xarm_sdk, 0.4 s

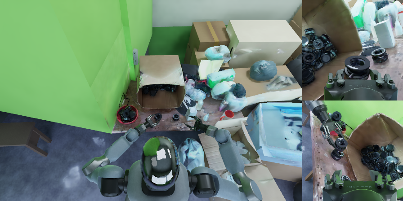R 501 -246 174, 61 71 -36, 71 -27 65, 66. L 574 -23 82, 69 -67 -27, -72 -59 -37, 60. Camera -135 27 1369, 56 1 -83, 1 -100 0
right.set_servo_cartesian([500.8, -245.7, 173.8, 119.1, -41.6, 119.0])
right.set_gripper_position(546)
left.set_servo_cartesian([574.4, -22.8, 82.4, -126.2, -62.5, -101.4])
left.set_gripper_position(494)

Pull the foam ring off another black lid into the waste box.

right.set_servo_cartesian([529.7, -188.2, 172.5, 119.2, -39.7, 130.6])
right.set_gripper_position(552)
left.set_servo_cartesian([588.2, -52.9, 92.4, -115.7, -54.1, -119.1])
left.set_gripper_position(367)
